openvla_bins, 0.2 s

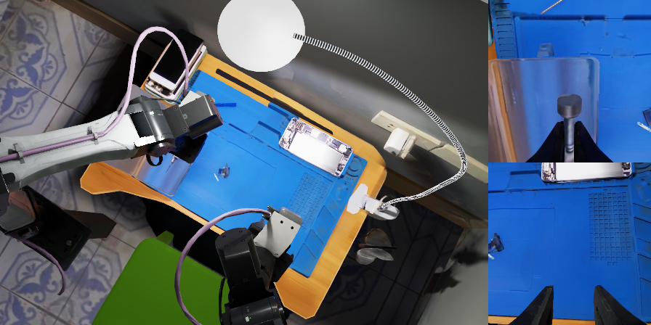R 46 126 839, 23 -44 87, 87 49 2, 28. L -121 -51 917, 9 -2 100, 87 49 -7, 6. Camera 975, 0 -15 -99

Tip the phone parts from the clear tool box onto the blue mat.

128 128 128 128 128 128 78 126 131 137 128 128 126 0
